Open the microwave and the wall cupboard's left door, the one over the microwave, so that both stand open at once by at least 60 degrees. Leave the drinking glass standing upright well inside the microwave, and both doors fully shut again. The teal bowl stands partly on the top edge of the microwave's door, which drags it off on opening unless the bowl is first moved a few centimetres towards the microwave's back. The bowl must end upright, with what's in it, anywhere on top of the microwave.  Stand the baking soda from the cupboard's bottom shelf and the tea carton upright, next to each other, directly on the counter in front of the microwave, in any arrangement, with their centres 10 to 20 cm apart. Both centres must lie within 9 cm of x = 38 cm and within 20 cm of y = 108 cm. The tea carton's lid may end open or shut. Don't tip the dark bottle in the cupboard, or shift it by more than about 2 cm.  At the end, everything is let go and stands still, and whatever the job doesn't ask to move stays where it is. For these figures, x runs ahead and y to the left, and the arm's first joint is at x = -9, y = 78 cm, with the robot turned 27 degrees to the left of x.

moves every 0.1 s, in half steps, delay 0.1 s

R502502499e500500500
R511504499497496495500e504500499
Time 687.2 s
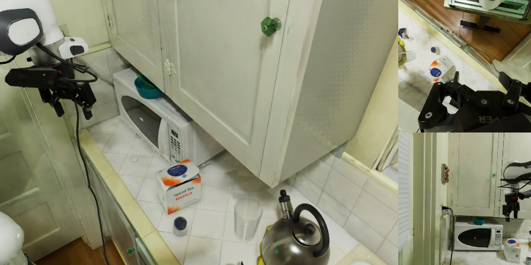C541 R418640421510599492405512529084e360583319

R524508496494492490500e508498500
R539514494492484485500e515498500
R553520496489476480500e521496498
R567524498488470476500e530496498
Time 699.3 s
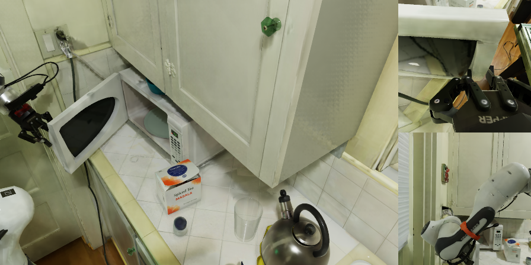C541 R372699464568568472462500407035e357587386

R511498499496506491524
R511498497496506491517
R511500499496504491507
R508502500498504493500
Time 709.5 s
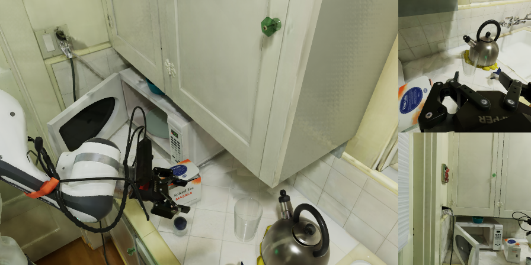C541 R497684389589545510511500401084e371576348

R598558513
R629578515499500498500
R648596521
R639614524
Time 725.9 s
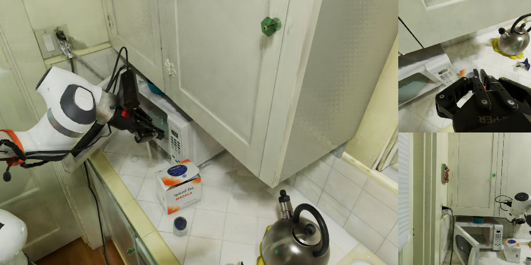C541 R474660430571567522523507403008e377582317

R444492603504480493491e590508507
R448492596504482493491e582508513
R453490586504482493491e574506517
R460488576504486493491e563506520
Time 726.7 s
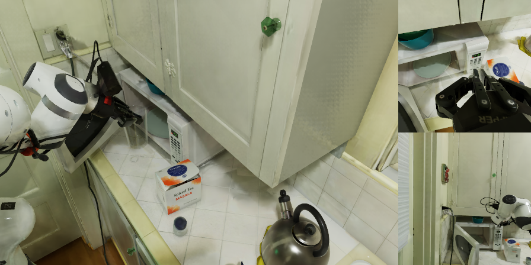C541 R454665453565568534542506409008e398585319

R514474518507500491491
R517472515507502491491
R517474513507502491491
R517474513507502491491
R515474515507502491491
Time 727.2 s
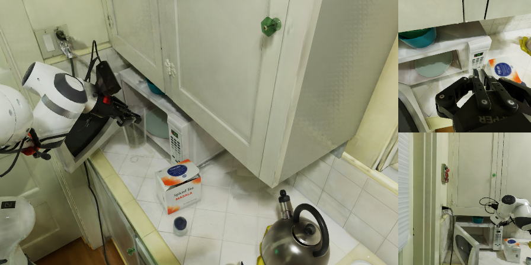C541 R454665454565568535543506410008e399585320

R513478512506502493491
R508486508
R505494505
hold
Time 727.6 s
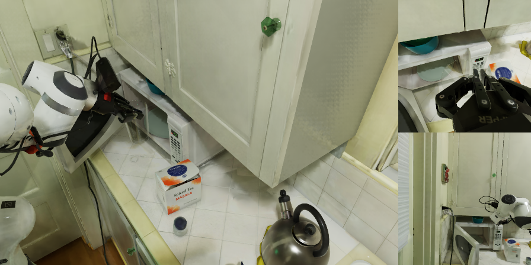C541 R456661455567565536542507410008e399585320

hold
hold
hold
R499526502
R499546504498498499491
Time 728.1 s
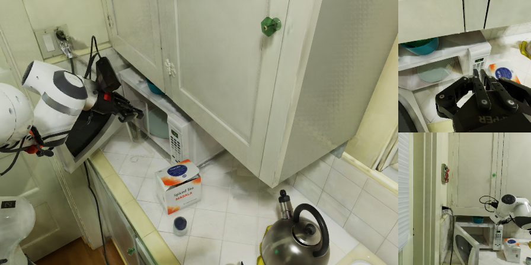C541 R456661455567564536542507410008e399585320

R495584509498494499491
R490614512499492502491
R485638515499490504491
R485650515498490506491
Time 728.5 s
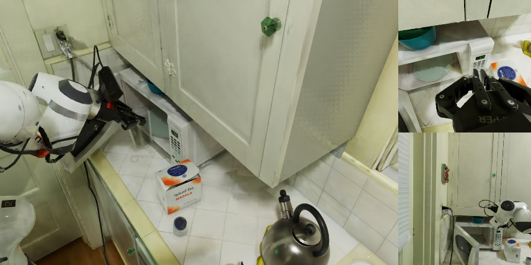C541 R457671456568563537543506410008e400583327

R485650515498490506491
R487648515496492505491
R492628514497494503491
R498606514
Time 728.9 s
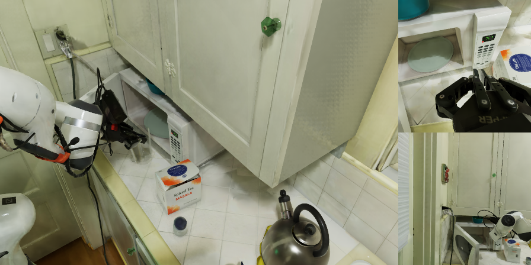C541 R454692457566564540547507412008e398579343

R501578513
R502558509
R503546505
R502542501498500506491
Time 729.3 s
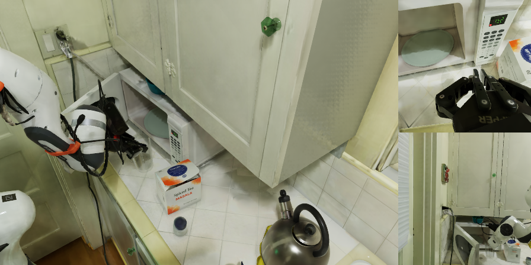C541 R454703459566563541548506413008e392578360

R503532497498500506491
R502524494498500508491
R500516492496500507525
R498514491498500508525
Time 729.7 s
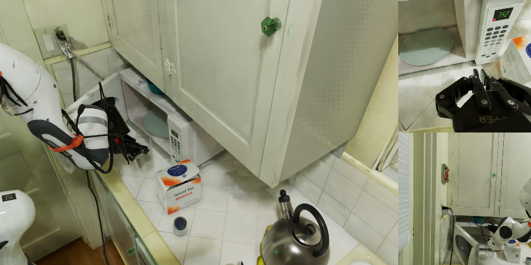C541 R455706460567562541549506413009e388579367

R497514489498500508524
R494518484496500507514
R494518484496500507505
R496514486
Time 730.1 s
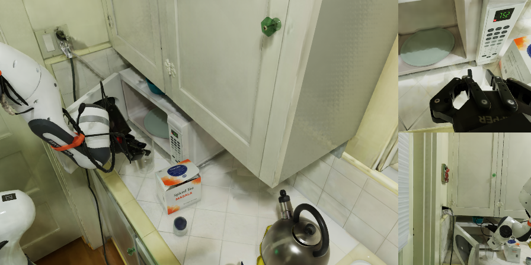C541 R455706461565563542549507413033e388579368

R497512489
R498508491
R500504492
R502502494
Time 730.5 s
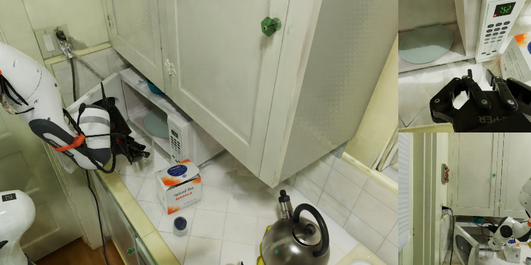C541 R454707460564565541549506413033e388579368

R499502496
hold
hold
hold
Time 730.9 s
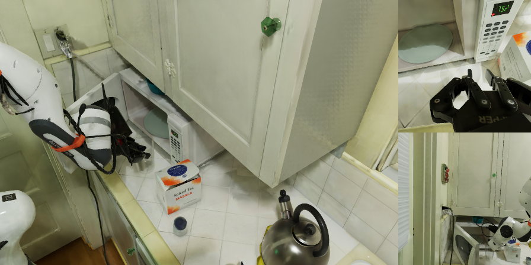C541 R455707459564565540548506413033e388579368

hold
hold
hold
R493478496
R486460492
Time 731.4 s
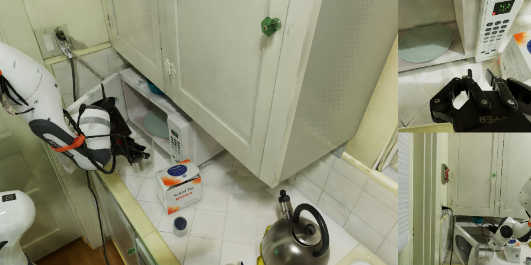C541 R454708459564565541549506413033e388579367

R473442484501500496500
R463428475
R436446463505496483500
R414470453506492471500
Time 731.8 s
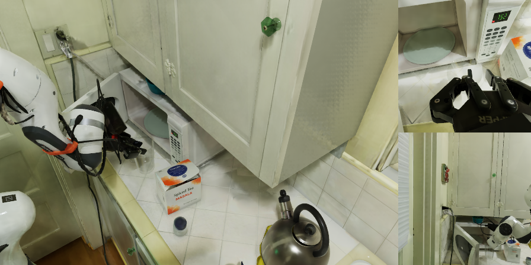C541 R451701459566563541549506413033e392578358

R406510457511490460516
R414538467515488454516
R442560492519490455530
R467574514520490458520
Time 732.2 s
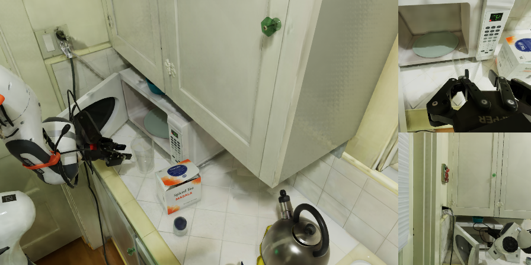C541 R438702453573550547553503415048e392578352

R491584533520492458535
R502590544520490458529
R514586552517490463519
R522580554513490468510
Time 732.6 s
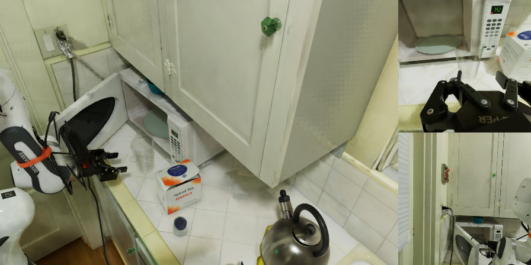C541 R434714453578533552555502416079e376581376

R522554546508494477500
R519528536507496483500
R513504527506498487500
R509488519507500491500
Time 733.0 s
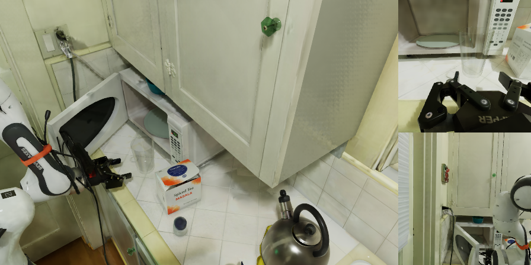C541 R436724457579526556558500418084e361592396

R504482516506500493500
R503480513506500493500
R502484509504500493500
R500490506
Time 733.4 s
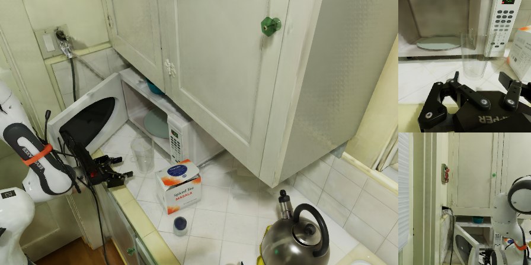C541 R437723459579523556558500418084e359594398

R499496502
hold
hold
hold
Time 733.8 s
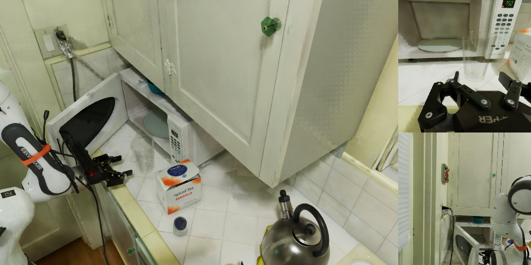C541 R437722459580521557558500418084e358594398

hold
hold
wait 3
R516502511
R532502519
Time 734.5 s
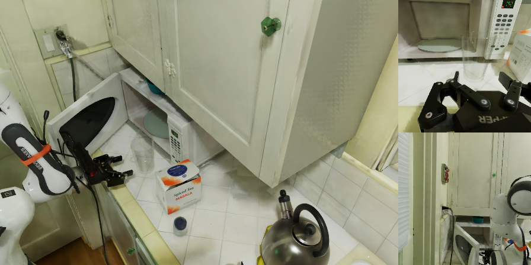C541 R437722459580521556558499418084e358595399

R546506528
R553510534
R550516531498500506500
R544520527498500508500
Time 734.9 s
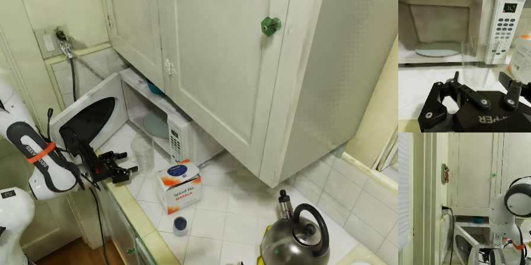C541 R443720463581518556557499418084e358596401

R539520525498500508500
R535520524498498508500
R533520522497498510500
R533520522495498509500
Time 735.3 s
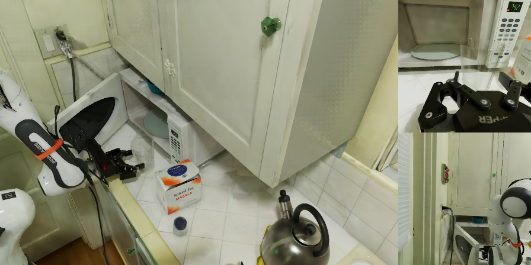C541 R448720466581517556557499418084e360598403

R536518520495498509500
R535518522498498508500
R527518516498498508500
R518520509498498508500
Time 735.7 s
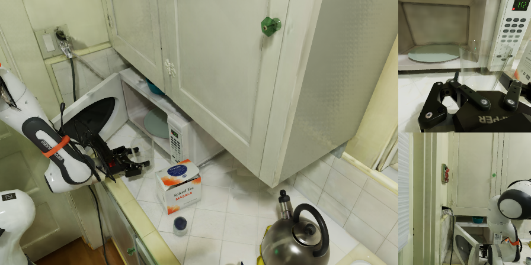C541 R452720469581518556557499418084e361599405

R509520505497498510500
R506520502497498510500
R504518501497498510460
R504518499497498510460
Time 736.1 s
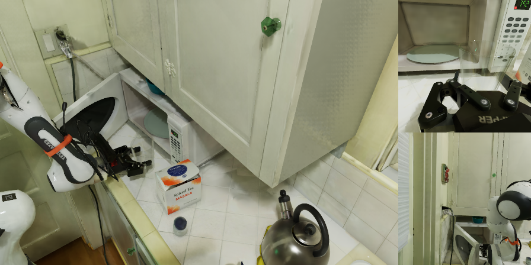C541 R453721470581518556557499418082e362600406

R506514500498500508460
R502512499498500506460
R499512498496500505460
R497512495496500505460
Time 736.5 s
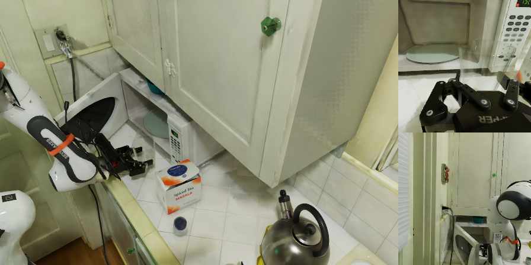C541 R454721471580519556558499418078e363600406

R495512495
R495512495
R495512495
R495512495
R495490495
R495466495
R482436514497496503490
R466406532498490501490
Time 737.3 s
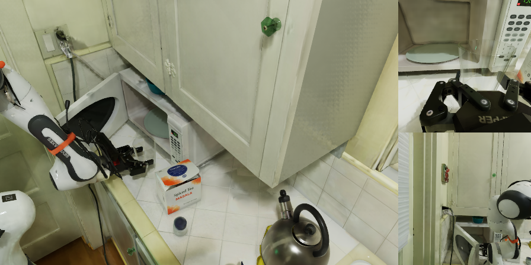C541 R455721471580521556558500418078e364599405

R456398546501486498490
R449404548502484499490
R461428528501488498490
R474450509501494498490
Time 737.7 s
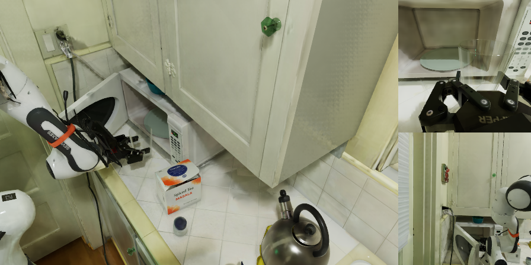C541 R450712478576523561563501422078e367592398

R484466498
R488472492
R489474495500498494490
R489472495500498494490
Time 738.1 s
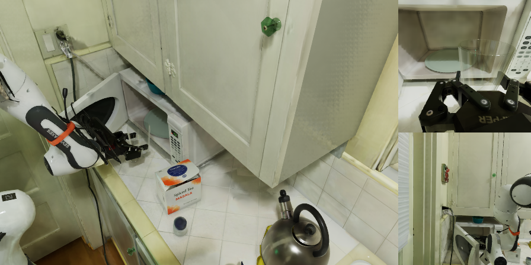C541 R449710479575524562564501423078e368590395

R490474497502498494490
R495476496
R499482498
R502490499
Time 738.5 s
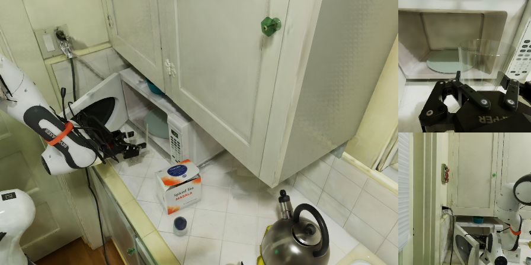C541 R447707479574523563565500424078e369588393

R502496499
hold
hold
R501502504
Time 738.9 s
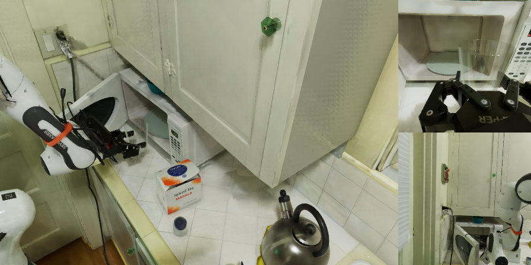C541 R447706478575522563564500424078e369588391

R501502504
R503502526500496500490
R507500550500494500490
R515498587500488500490
R523502617498484501490
R539514627497486503490
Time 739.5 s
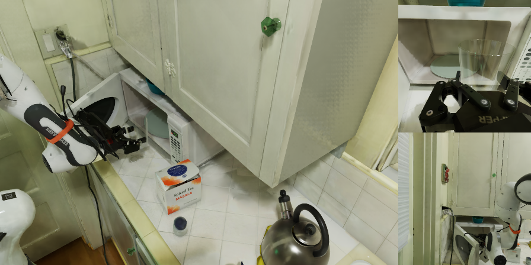C541 R447703484572519566567500426078e369588393

R554524625496488505490
R566534612496494505490
R573542602496496507490
R575548594495498509490
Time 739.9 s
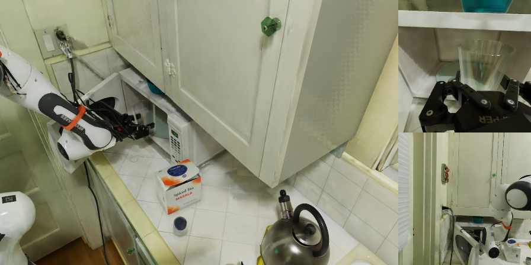C541 R454700500569517570572499430078e370594400

R576548592495498509490
R575548590495500509490
R575548590495500509490
R560558575495500511490
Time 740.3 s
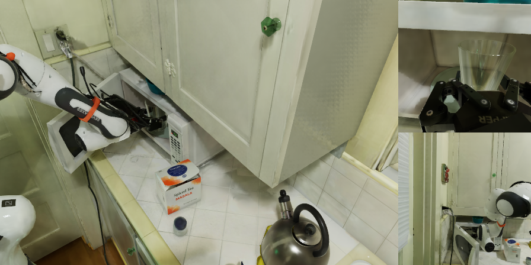C541 R465701512569517570572498430078e373601409

R545566561495498511490
R528574541495498511490
R515578527495498511490
R508568517495500511490
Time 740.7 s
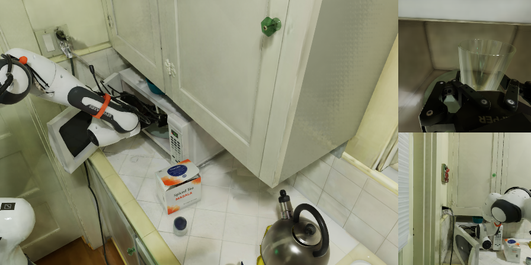C541 R472703519569517571572498430078e376608414

R503556511495500511490
R504546509497500512490
R504540507497500512490
R505538505497502512514
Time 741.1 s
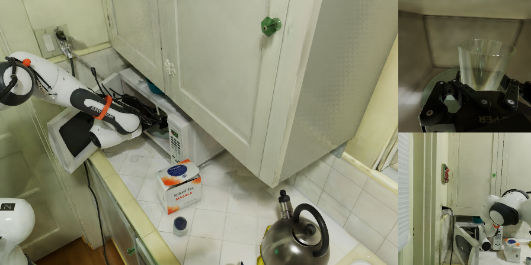C541 R472706520568517571572497431078e376611417

R503538503497502512506
R503534503497500510506
R502528501498500508500
R499526498496500505500
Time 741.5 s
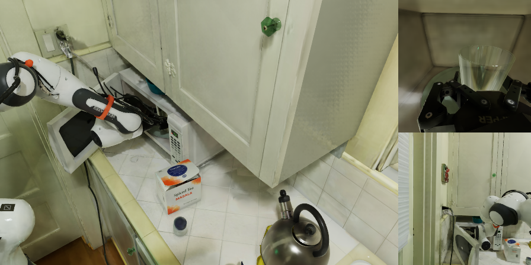C541 R473708521568519571572499431084e377612417

R497520497
R496512499
R496504499
hold
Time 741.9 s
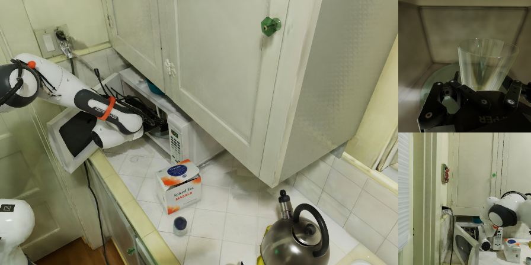C541 R472711521568522570572500431084e378613418

hold
hold
hold
hold
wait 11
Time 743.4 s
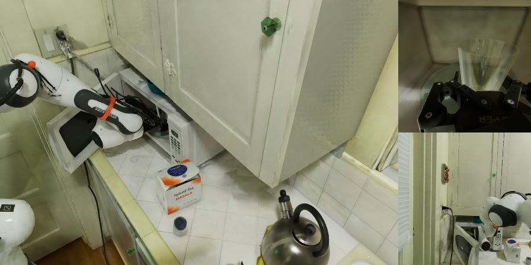C541 R472711521568522570572500431084e378613418

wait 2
R483500481
R467498464
R451494445
R440486431
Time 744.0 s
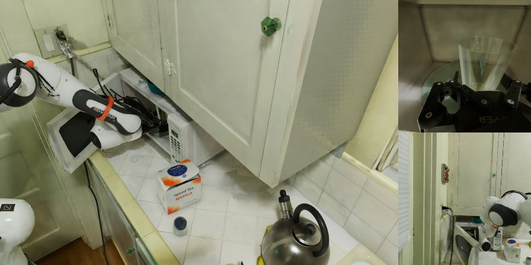C541 R470712519567523570572500431084e376612417

R432476416
R427468405
R421456389504502495500
R416446377504502495500
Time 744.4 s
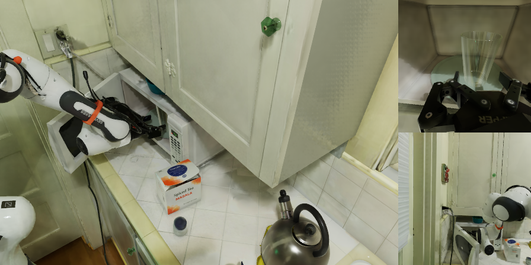C541 R460712509567524571573500431084e372604410

R419422367509504498500
R424400364512506501500
R444360374519510507500
R462328385525512513500
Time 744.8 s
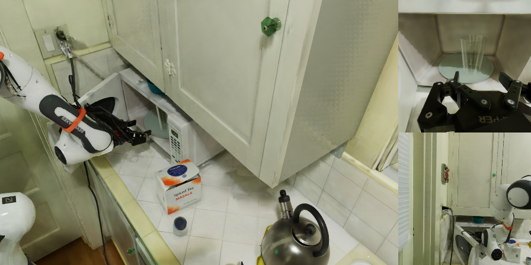C541 R448704494566524572573502432084e372590395

R479300398530514519500
R489284406535516522500
R495266415544516527500
R501250423549516532500
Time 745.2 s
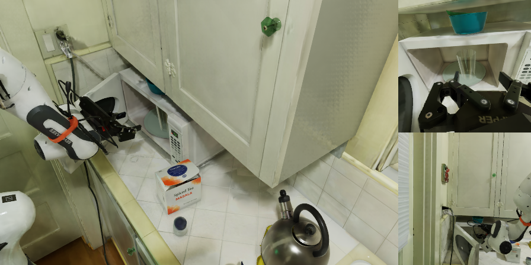C541 R443685481567523571570513430084e386579364

R510240428554516538500
R516240430555514540500
R524252430556510545500
R528278431552510546500
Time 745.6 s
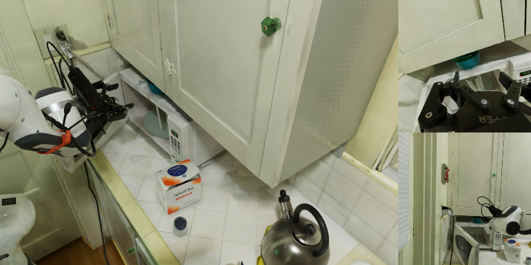C541 R443651475567518572560543433084e399583328

R531296440551508548486
R534302453549508549486
R537304463549508549485
R540304468549508549495
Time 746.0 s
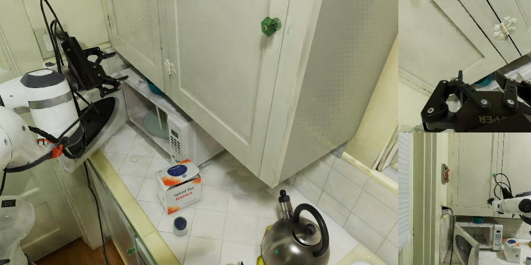C541 R445619467564514575544574449071e404595304

R539306472549508549491
R538306477548508551500
R536308483550506551492
R533308486549506553500
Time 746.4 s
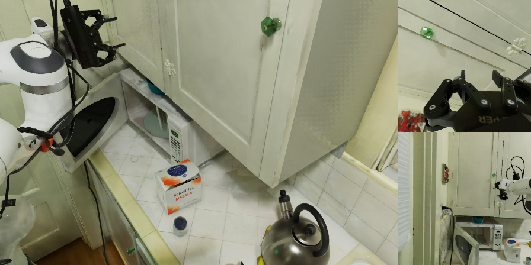C541 R449590461563510577522593470060e407602298

R544324512541504547495
R555340534533506538500
R560382559520506526500
R561418578508506517500
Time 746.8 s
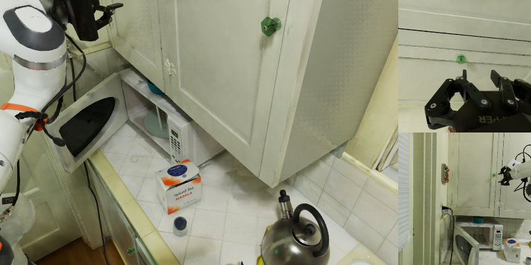C541 R454564459561505579501600492055e411603300

R546454571502506509500
R530474556498506506500
R519484536497506503500
R514488525499506504500
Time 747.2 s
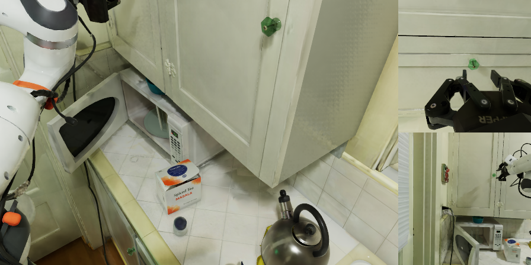C541 R459557465561506579497600495055e415599308

R514490518499504504500
R512492518
R510494517
R506498514
